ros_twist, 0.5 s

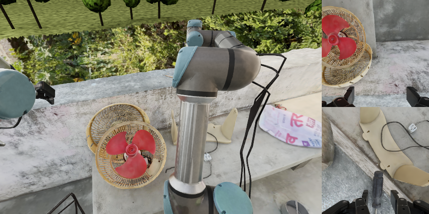R 714 -379 427, 0 -1 -100, -75 66 -1, 42. L 374 307 600, 44 0 -90, -1 100 0, 88. Camera -121 -1 937, 74 -17 -65, -23 -97 0

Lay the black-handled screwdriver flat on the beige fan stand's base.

right_twist: {linear: {x: 0.001, y: 0.001, z: -0.017}, angular: {x: 0.00, y: 0.00, z: -0.01}}
right_gripper: {position: 0.042}
left_twist: {linear: {x: 0.000, y: 0.000, z: 0.000}, angular: {x: 0.00, y: 0.00, z: 0.00}}
left_gripper: {position: 0.088}
